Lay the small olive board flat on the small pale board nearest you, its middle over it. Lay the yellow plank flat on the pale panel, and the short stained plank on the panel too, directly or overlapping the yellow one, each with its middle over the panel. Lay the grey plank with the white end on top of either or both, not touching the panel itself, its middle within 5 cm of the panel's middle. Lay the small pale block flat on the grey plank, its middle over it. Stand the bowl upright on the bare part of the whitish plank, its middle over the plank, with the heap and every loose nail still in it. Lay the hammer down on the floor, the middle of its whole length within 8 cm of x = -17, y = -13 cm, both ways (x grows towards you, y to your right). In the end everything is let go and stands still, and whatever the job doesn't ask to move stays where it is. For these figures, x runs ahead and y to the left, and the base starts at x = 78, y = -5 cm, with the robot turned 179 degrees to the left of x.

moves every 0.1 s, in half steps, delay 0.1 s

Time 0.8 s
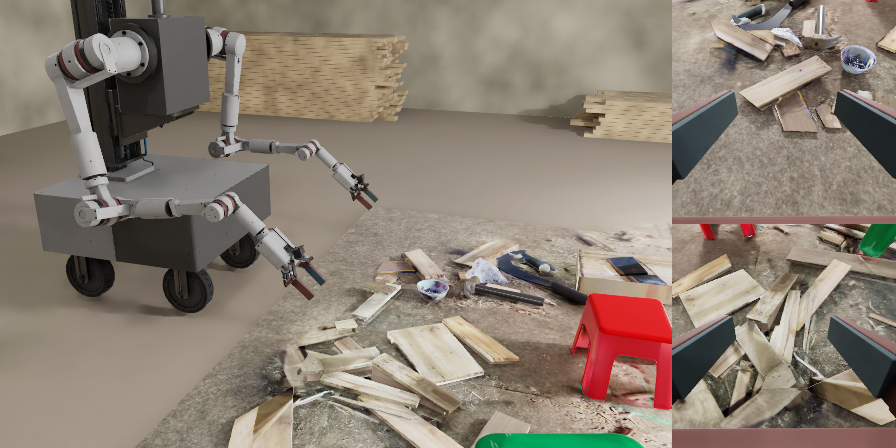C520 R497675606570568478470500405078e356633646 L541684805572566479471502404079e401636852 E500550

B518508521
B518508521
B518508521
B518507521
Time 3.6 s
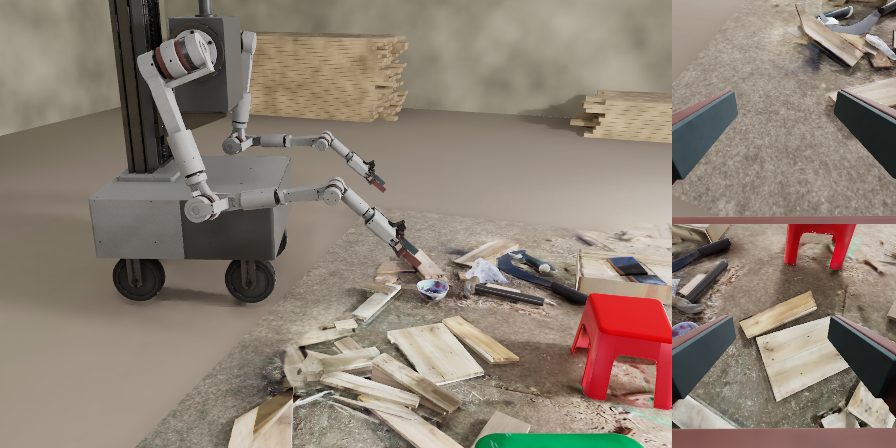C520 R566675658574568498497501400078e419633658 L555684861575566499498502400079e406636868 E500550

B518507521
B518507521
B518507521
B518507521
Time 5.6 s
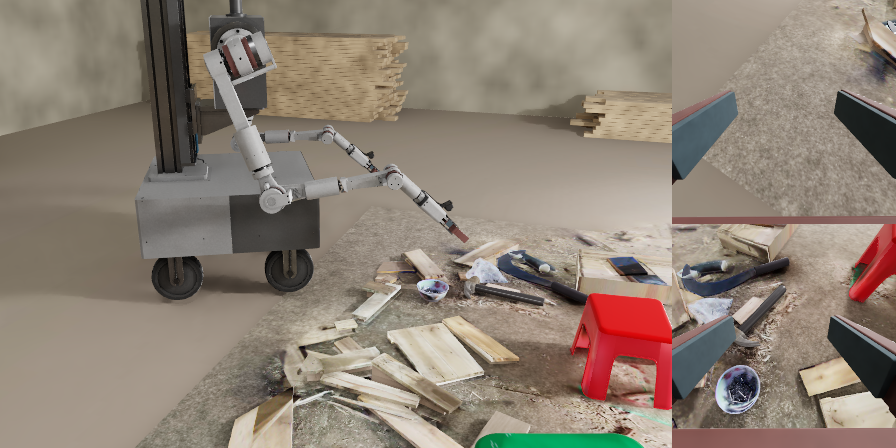C520 R605675705573568512516501401078e461633677 L555684902574566514517502401079e408636880 E500550

B519507521
B519506521
B518506521
B518506521
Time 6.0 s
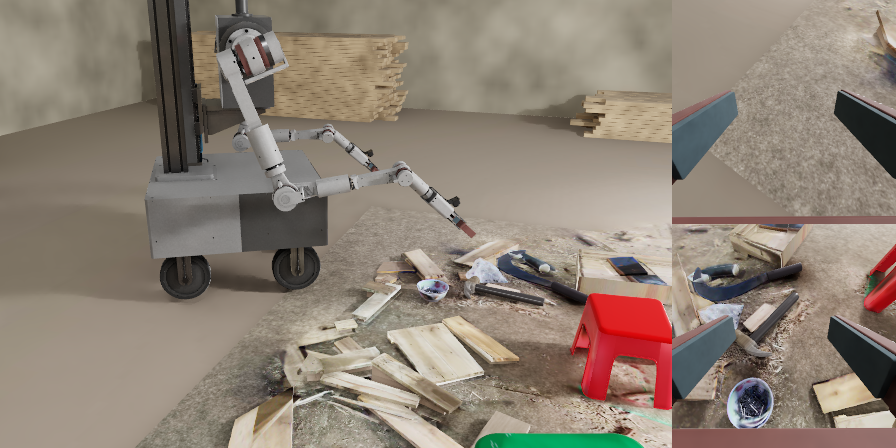C520 R612675716572568515520501402078e469633682 L554684910573566517521502402079e408636883 E500550

B518507521
B518507521
B518507521
B518507521
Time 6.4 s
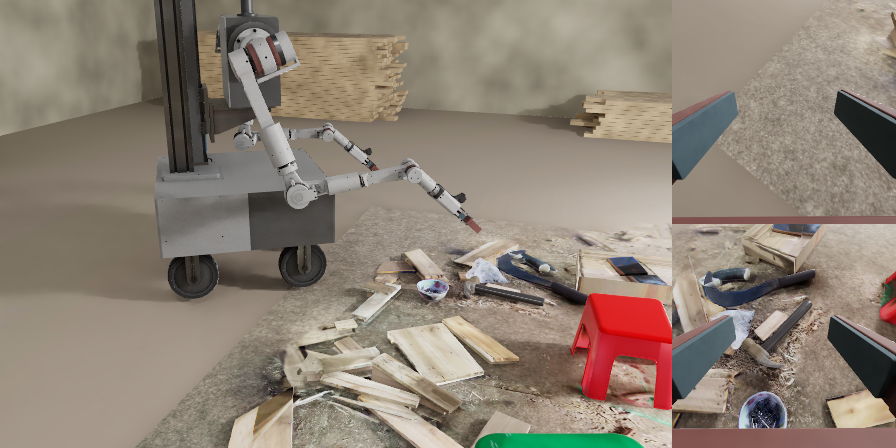C520 R618675726572568518524501403078e477633687 L552684919572566520525502403079e408636885 E500550

B519507521
B519507521
B519506521
B518506521
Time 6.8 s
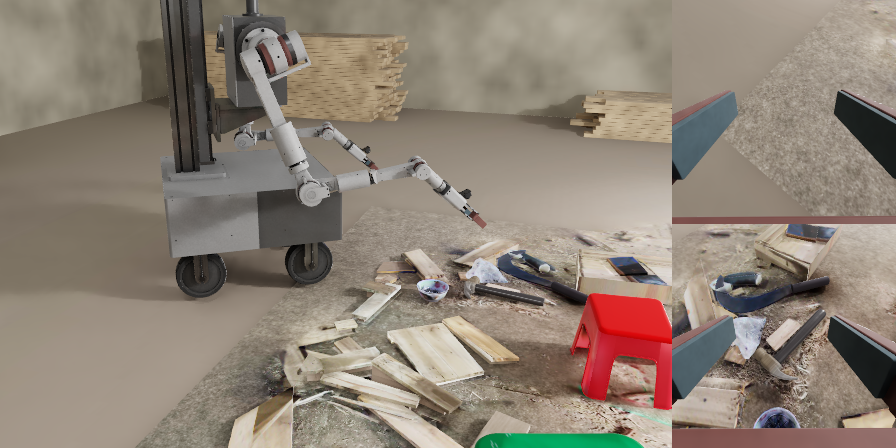C520 R624675737571568521528501404078e485633692 L551684927572566522529502404079e408636888 E500550

B518506521
B518507521
B518507520
B519507521
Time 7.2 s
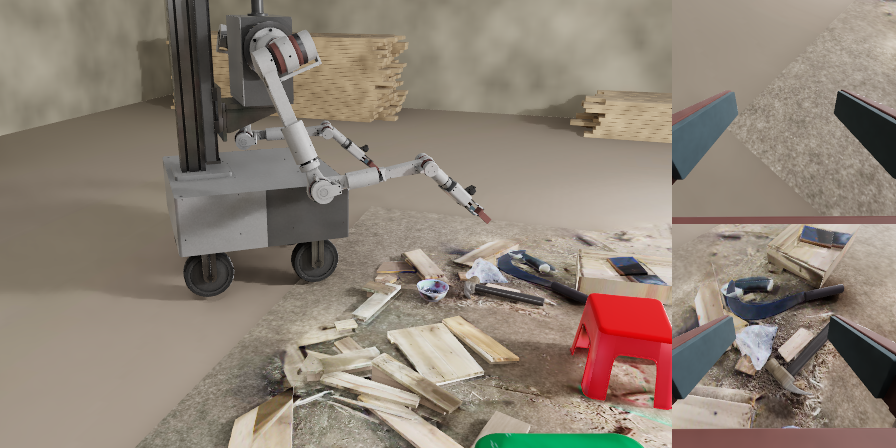C520 R630675748570568524531501405078e492633698 L549684935571566525532502405079e408636890 E500550

B519506521
B519506521
B518506521
B518507521
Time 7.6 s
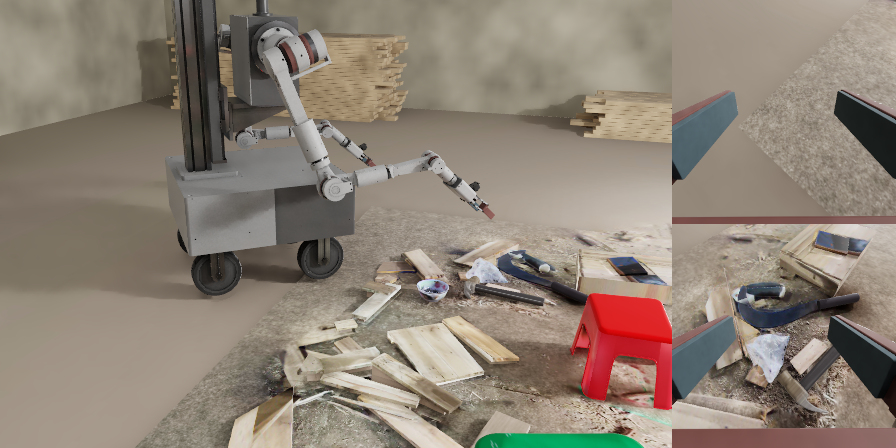C520 R635675760569568526535501406078e499633704 L547684943570566528536502407079e407636893 E500550

B518507521
B514505515
B509503509
B505501505
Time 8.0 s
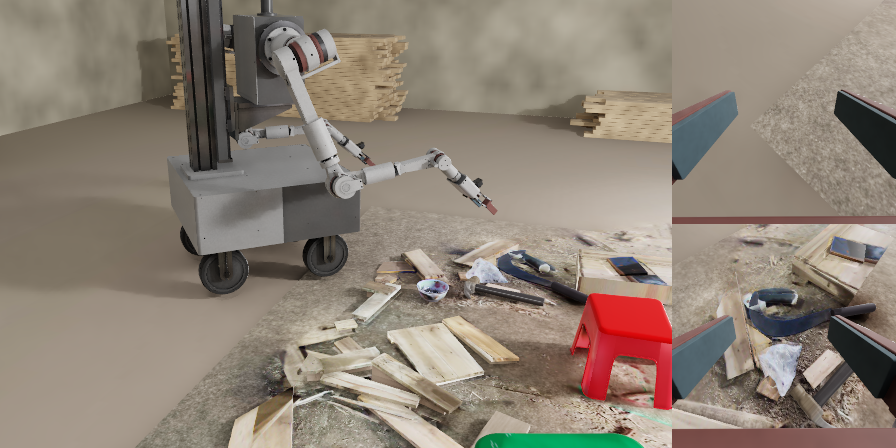C520 R639675770568568529538501408078e505633709 L545684950569566530539502408079e407636895 E500550

hold
hold
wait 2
R486540468499502513500e500498489
R441636391496508544500e499496462
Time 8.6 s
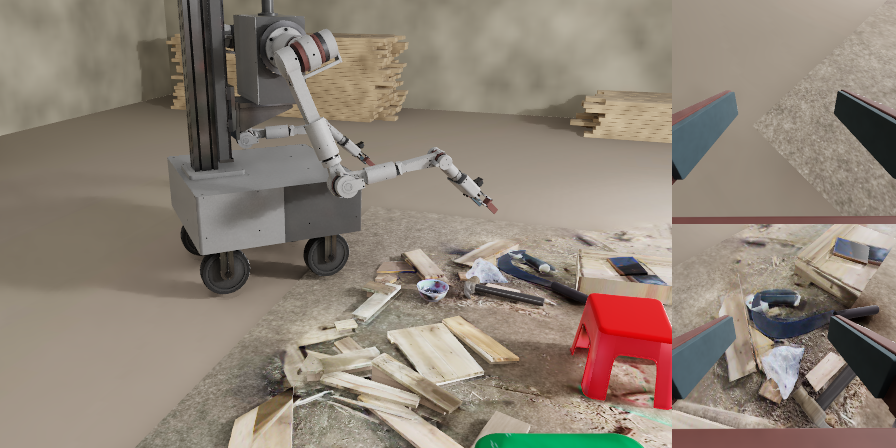C520 R639677771566569529539502408078e506633709 L544684951568566531540502408079e407636895 E500550

R376716310498514575500e495492432
R318718278506516590500e492488414
R386610371505512553500e495492447
R388570392510512546500e498488451
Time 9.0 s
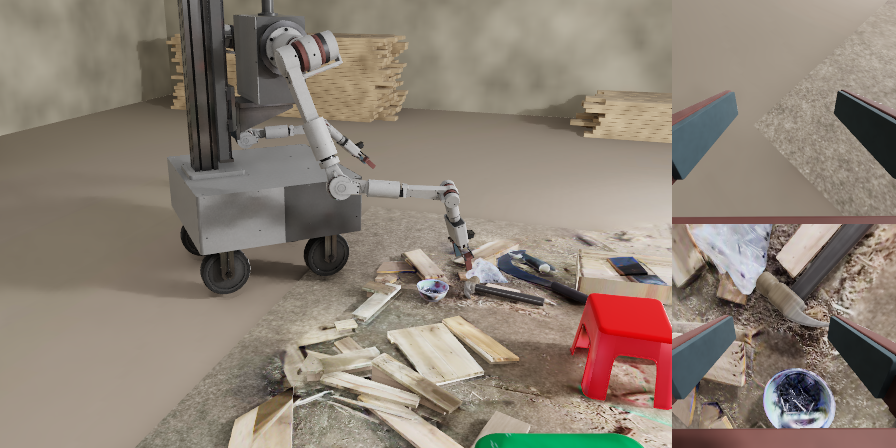C520 R612716736526593526525520405078e506632697 L544684951568566531540502408079e406636895 E500550

R342568383522514560500e495484437
R386536411516512542500e494486449
R461510465506504516500e500494480
R497502492
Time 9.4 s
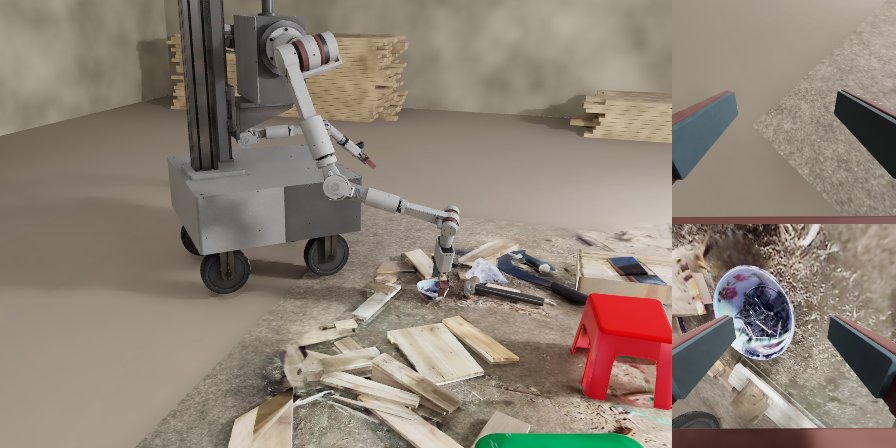C520 R587726717497593536508536407078e505629687 L544684951568566531540502408079e407636895 E500550

hold
hold
hold
R500510500500500500460
R501524498500500500460
